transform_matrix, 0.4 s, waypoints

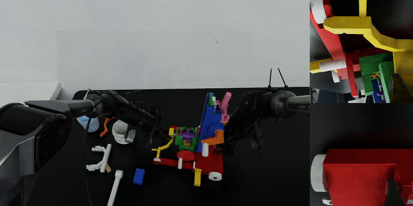R 352 -164 54, 5 25 -97, -98 20 0, 36. L 384 5 93, 0 -74 -68, 96 -19 20, 24. Camera 20 25 635, 68 3 -73, -1 -100 -4
right matrix: -0.193 -0.980 0.051 0.352 -0.948 0.199 0.246 -0.164 -0.251 0.000 -0.968 0.054; gripper: 0.036
left matrix: 0.276 0.961 -0.001 0.384 0.651 -0.188 -0.735 0.005 -0.707 0.202 -0.678 0.093; gripper: 0.024

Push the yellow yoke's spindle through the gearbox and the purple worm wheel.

right matrix: -0.191 -0.980 0.059 0.352 -0.946 0.199 0.255 -0.159 -0.261 -0.007 -0.965 0.055; gripper: 0.000
left matrix: 0.283 0.959 -0.024 0.377 0.630 -0.205 -0.749 -0.009 -0.723 0.197 -0.662 0.095; gripper: 0.000
